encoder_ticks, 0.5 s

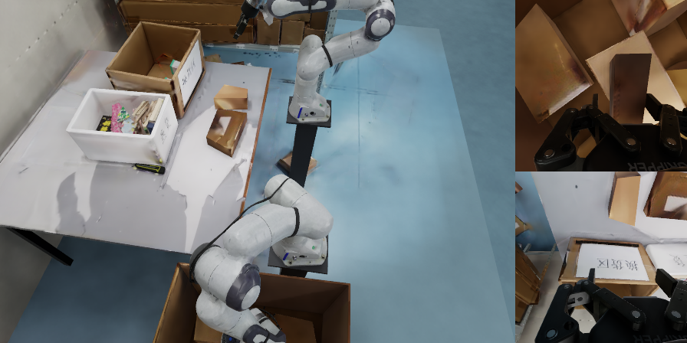R joints -2 -64 -9 -160 -4 126 -9, 349 -440 401, 49 1 -87, -2 100 0, 88. L joints 51 67 17 -126 4 191 85, 87 808 -247, -23 11 -97, 53 85 -3, 71. Camera 59 884 1256, 8 -55 -83, -99 -14 0
2025,1322,1948,223,2007,3484,1950,88,2626,2809,2240,611,2096,4221,3012,71

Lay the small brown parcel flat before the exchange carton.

2025,1322,1948,223,2007,3484,1950,88,2637,2847,2232,646,2088,4239,3002,71
